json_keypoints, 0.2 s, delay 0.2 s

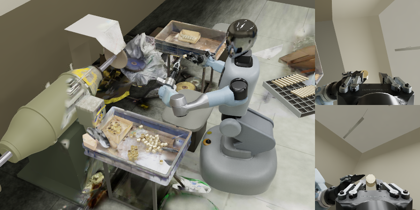R 370 -292 325, 53 69 50, 59 -72 37, 22. L 400 -235 327, -20 -92 34, -14 37 92, 38. Camera 171 1819 1629, 14 -75 -64, -98 -19 0
{"right": {"points": [306.9, -374.9, 265.6, 357.9, -277.1, 317.3, 382.6, -307.4, 333.0]}, "left": {"points": [424.3, -125.0, 286.6, 396.1, -224.5, 353.9, 404.3, -245.9, 301.1]}}

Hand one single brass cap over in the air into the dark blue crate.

{"right": {"points": [262.8, -455.0, 249.3, 337.6, -370.3, 292.6, 354.3, -395.0, 301.0]}, "left": {"points": [423.5, -9.2, 276.6, 397.1, -119.5, 325.6, 412.1, -132.0, 270.6]}}
